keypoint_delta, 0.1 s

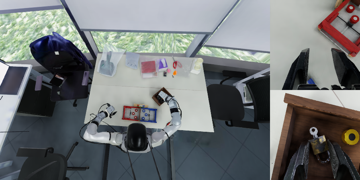R 261 1062 292, -37 83 41, 62 -10 78, 29. L -169 1030 158, 56 71 43, 61 -1 -79, 37. Camera 1122, 1 95 32, 100 -1 0

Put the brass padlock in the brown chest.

R499498502487498492506494515 L500500500503500496497501503
